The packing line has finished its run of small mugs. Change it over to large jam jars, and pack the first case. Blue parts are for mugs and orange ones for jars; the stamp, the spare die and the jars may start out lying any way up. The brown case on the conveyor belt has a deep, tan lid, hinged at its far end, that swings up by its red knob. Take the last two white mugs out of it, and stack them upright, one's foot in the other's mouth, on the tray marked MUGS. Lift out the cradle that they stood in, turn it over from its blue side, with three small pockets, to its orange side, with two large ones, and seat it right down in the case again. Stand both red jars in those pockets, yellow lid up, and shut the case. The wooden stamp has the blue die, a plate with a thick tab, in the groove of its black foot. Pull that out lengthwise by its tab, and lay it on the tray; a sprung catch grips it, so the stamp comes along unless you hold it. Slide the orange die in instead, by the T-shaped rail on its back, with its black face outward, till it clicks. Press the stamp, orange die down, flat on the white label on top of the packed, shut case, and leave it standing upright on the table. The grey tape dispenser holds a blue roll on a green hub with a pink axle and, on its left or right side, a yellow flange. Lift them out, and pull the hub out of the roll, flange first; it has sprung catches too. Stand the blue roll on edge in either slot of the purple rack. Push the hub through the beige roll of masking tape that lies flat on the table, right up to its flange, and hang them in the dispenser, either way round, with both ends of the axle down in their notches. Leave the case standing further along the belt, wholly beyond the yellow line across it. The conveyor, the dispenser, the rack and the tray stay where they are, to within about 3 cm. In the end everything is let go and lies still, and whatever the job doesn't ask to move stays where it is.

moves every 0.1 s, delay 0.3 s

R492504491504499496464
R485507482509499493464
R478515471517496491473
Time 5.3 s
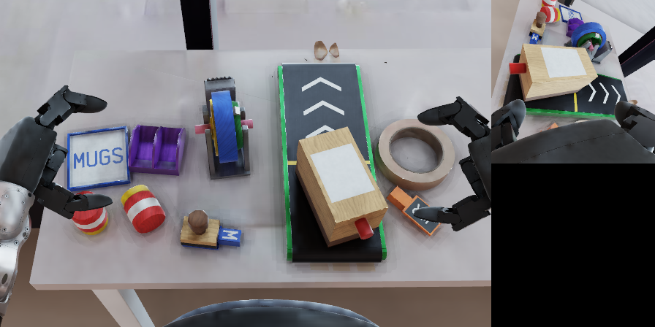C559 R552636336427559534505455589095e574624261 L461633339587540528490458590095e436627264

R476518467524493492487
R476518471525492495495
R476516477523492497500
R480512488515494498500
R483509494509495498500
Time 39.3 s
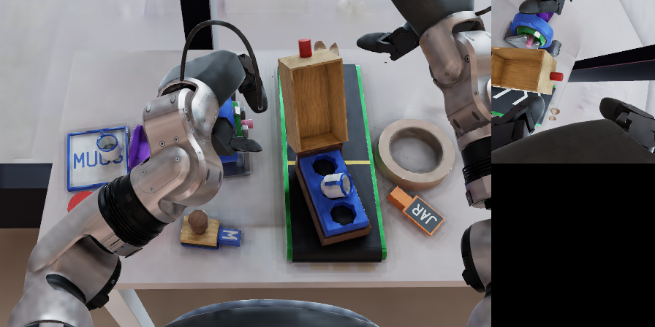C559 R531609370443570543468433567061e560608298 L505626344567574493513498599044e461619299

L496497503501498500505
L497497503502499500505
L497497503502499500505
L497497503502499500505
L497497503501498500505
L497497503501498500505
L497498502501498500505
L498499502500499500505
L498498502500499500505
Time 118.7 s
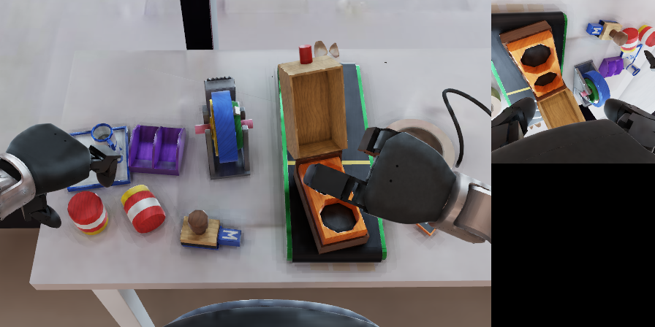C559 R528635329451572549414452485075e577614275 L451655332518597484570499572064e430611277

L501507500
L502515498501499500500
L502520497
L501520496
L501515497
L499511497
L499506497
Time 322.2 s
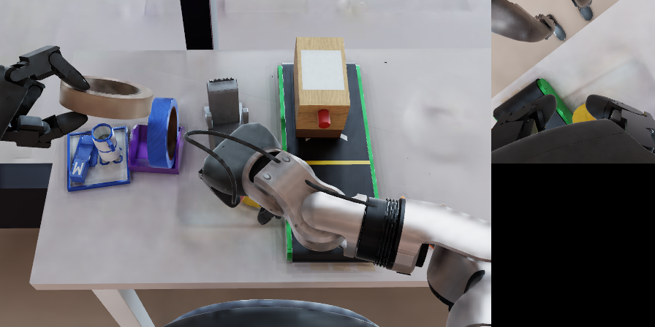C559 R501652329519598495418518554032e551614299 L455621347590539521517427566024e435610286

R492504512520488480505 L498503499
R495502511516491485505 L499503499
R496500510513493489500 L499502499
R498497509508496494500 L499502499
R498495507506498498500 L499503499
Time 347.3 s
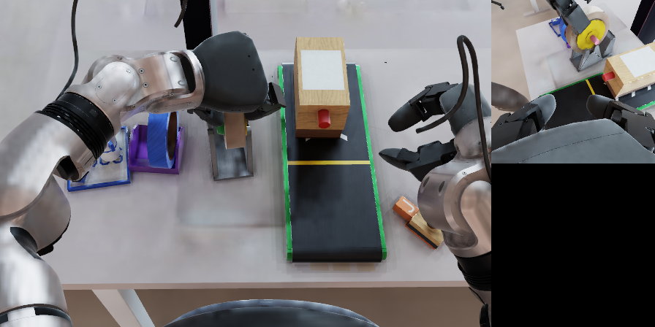C559 R541625337431570519535509593035e566620286 L498636351499600509599499515024e455600305

L500517500
L500519500
L499518500
L499515500
L499510500
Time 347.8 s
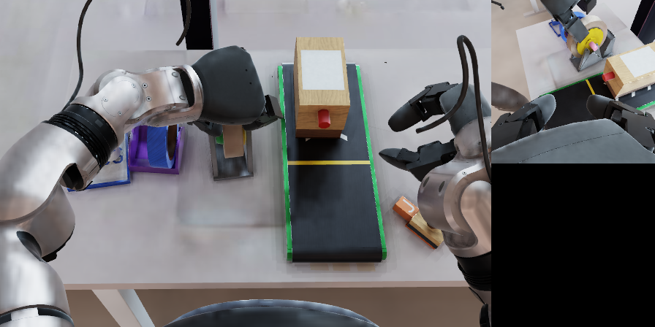C559 R541625337431570519535509593035e566620286 L498642351500600509599499515024e456602305

L499505500
L499502500
hold
hold
hold
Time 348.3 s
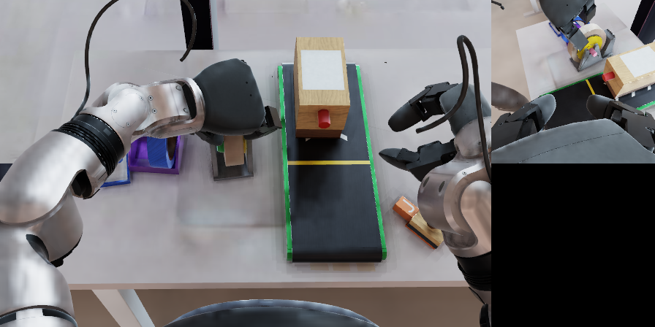C559 R541625337431570519535509593035e566620286 L498647351500600509599499515024e457605305

L500501500499500501529
L500501500499500501529
L499501500500500501523
L499501499500500501516
L500501498500500501512
L500502498499500501509
L500502498499500500507
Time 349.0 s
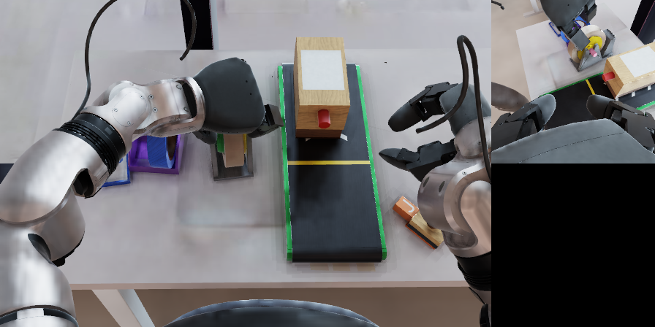C559 R541625337431570519535509593035e566620286 L498647352499600509599499516038e457605305

L499503498499500500506
L499502498499500500506
L500502498499500500505
L500502498499500500505
L500502498499500500505
L500502498499501500505
L499502498499500500505
L500494499499500500505
L501486499499500501505
L498476497497496493505
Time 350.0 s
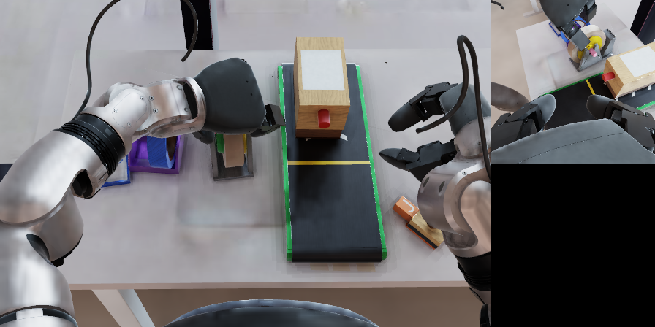C559 R541625337431570519535509593035e566620286 L498647352499600510599499516044e457604304

L495470495495492484505
L484473491493487474505
L477478487491484469505
L465482487492482465505
L464482486493482463505
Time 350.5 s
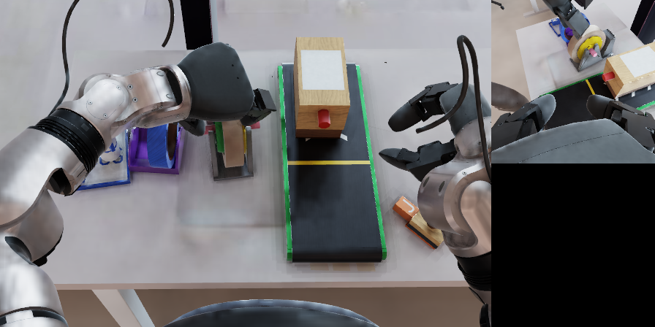C559 R541625337431570519535509593035e566620286 L494640351507600506597492523044e451603302

L456482487495481463505
L452479488496481463505
L452476489498482465505
L449474491499482466505
L457473494502485471505
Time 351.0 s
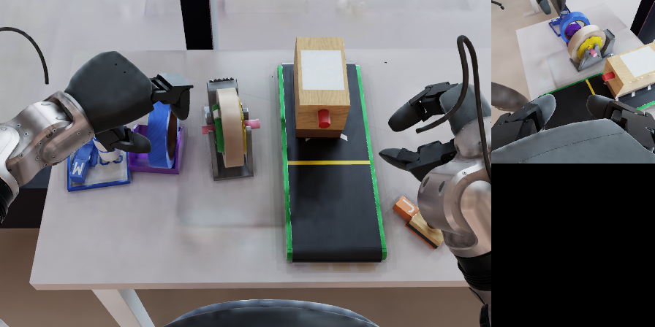C559 R541625337431570519535509593035e566620286 L475634346551586502571456554044e436606290

L463474496503487475500
L476479498503491482500
L484487499502494487500
L492493499501497492500
L495497499500498496500
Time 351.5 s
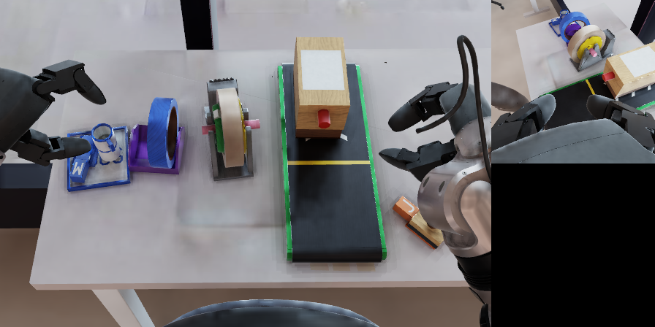C559 R541625337431570519535509593035e566620286 L456626344580558516533435569044e431607281

L497499498
L498499498
L498500499
L498500499
L497500499
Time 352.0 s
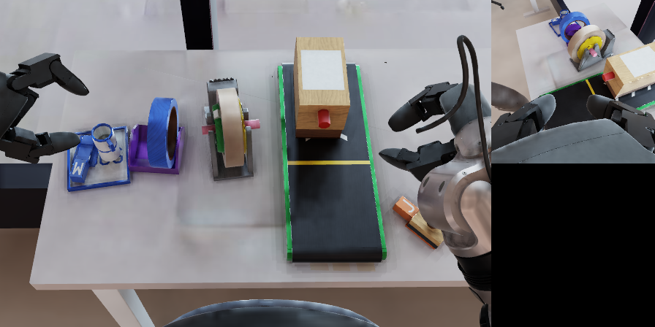C559 R541625337431570519535509593035e566620286 L454623344584551520525432569044e431608281

L497499499
L497499499
L498499499
L498499499
L498499499
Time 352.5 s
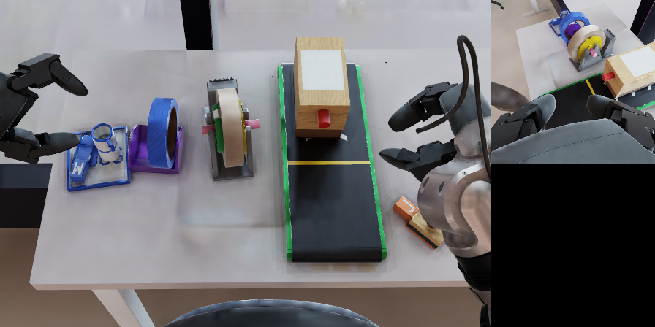C559 R541625337431570519535509593035e566620286 L454623344584551520525432569044e431608281

L498499499
L498499499
L498499499
L498499499
L498499499
L499499499
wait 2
L498500499
L498500499
hold
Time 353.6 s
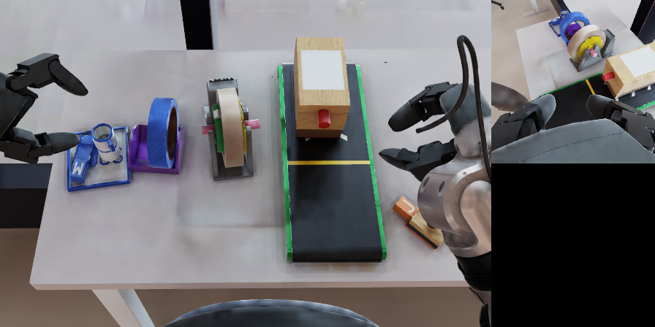C559 R541625337431570519535509593035e566620286 L454623344584550520525432569044e431608280

done
